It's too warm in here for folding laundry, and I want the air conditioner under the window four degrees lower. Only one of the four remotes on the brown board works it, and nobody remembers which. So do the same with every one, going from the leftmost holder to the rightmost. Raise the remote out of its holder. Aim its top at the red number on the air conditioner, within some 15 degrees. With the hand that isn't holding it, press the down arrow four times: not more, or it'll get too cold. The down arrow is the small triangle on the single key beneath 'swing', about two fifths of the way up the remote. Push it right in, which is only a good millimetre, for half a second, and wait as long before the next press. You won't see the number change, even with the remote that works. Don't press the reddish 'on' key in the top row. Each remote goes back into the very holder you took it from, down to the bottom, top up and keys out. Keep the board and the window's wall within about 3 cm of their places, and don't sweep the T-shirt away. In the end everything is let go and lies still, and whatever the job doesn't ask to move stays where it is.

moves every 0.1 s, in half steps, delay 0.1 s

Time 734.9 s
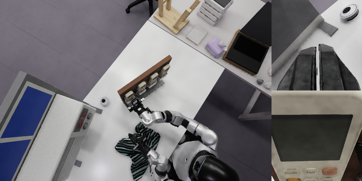C577 R485715293445531578581499558066e552716262 L485729239426521563561559553000e533743179

hold
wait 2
R515502481
R529502462
R551500468503490504500
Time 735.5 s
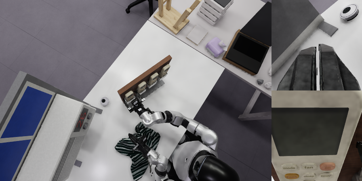C577 R487715292446531578582498558068e553718262 L485729239426521563561559553000e533743179

R567494487508484509500
R572490513510480510500
R558486514508480511500
R545488514506482509500e553522521
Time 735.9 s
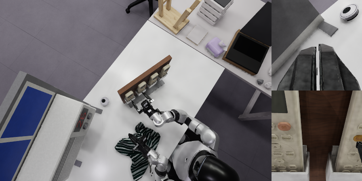C577 R498716292439526575578499563068e562726265 L485729239426521563561559553000e533743179

R534492510505486507500e541518513
R529492513505490505500
R525494516505492503500
R519498513502492502500
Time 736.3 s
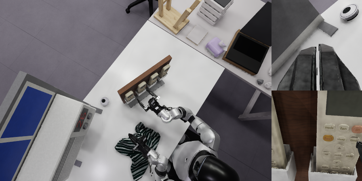C577 R505714294432520571572499569068e570728269 L485729239426521563561559553000e533743179

R516500509500494502500
R514500510
R516502509500496502500
R516502509
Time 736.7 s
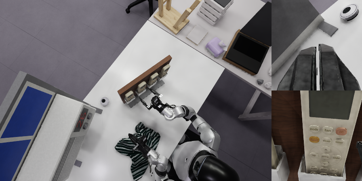C577 R507714296430519569570500571068e574729270 L485729239426521563561559553000e533743179

R514502508500496500500
R507500505
R505502503
R502504502
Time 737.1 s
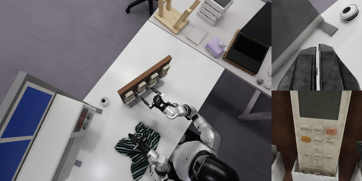C577 R509713297429518568569500572068e576729271 L485729239426521563561559553000e533743179

R502504502
R503504504
R503504504
R503504504
R500504502
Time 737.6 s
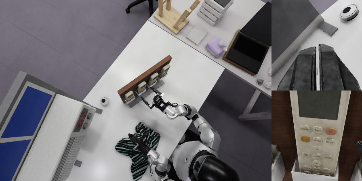C577 R509713297429519568569500573068e577729271 L485729239426521563561559553000e533743179

hold
hold
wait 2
R491502516500508500500
R481502528500514500500
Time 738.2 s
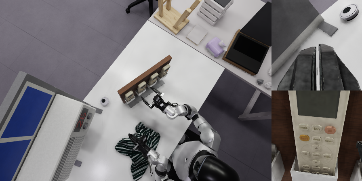C577 R509714297429520568569500572068e576729271 L485729239426521563561559553000e533743179

R481498528500514500500
R482498524500512500500
R484498521500510500500
R483496519500510500500
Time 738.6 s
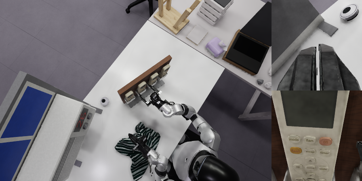C577 R506715302434521573574500567068e573727271 L485729239426521563561559553000e533743179

R487496517502508500500
R486496513502508502500
R489494508
R489492506502504502500
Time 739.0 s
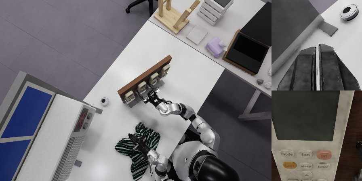C577 R504715305439522576578499563068e571726271 L485729239426521563561559553000e533743179

R489490508502506502500
R489492508
R493492503500504502460
R494492501502500502460
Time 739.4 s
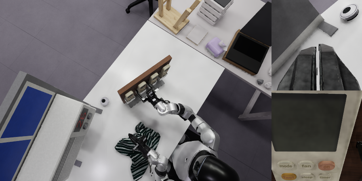C577 R503716307441522578579499561062e569725270 L485729239426521563561559553000e533743179

R495490497502500502460
R498490498502500502460
R498490498502500502460
R495490497502500502460
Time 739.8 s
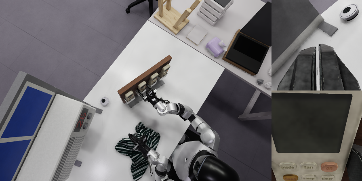C577 R503716307441522578579499561047e569725270 L485729239426521563561559553000e533743179

R498490498
R498492498
R500494500
R500494500
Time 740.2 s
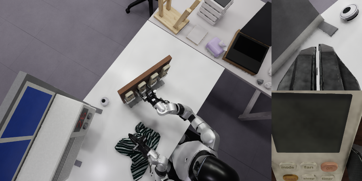C577 R502715306441522578579498561047e568725270 L485729239426521563561559553000e533743179

R500494500
R500494500
hold
hold
hold
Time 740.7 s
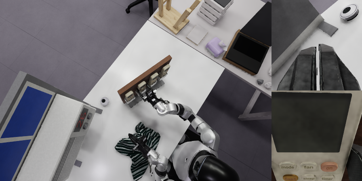C577 R502715306441521578580499561047e568725270 L485729239426521563561559553000e533743179

hold
R502478500 L496498501
R504452497 L492494501498502500500
R503432495 L493494503
R506430497 L495496505496500501500
